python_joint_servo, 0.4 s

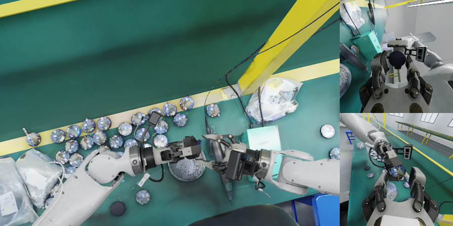R joints -41 -17 -6 -121 -54 7 -26, 300 -67 226, 48 87 -9, 87 -46 17, 60. L joints 51 -55 -20 -87 -39 -32 -39, 303 -56 224, -4 -100 8, -16 8 98, 46. Camera 235 35 1176, 18 -5 -98, -24 -97 0
right.servo_j([-0.714, -0.303, -0.098, -2.114, -0.942, 0.128, -0.461])
right.gripper.move(0.060)
left.servo_j([0.896, -0.953, -0.347, -1.511, -0.674, -0.558, -0.686])
left.gripper.move(0.046)

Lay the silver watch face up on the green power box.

right.servo_j([-0.739, -0.149, -0.124, -2.121, -0.973, 0.065, -0.600])
left.servo_j([0.873, -0.977, -0.339, -1.519, -0.604, -0.521, -0.659])
left.gripper.move(0.029)
